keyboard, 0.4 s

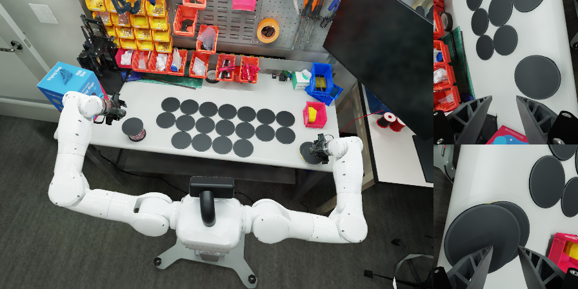R 528 1132 590, -5 91 41, -14 -42 90, 32. L -427 980 711, 19 85 50, -31 53 -79, 32. Camera 1202, 2 88 48, 100 -2 0

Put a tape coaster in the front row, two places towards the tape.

R> d8 r4 s55 i14 j2
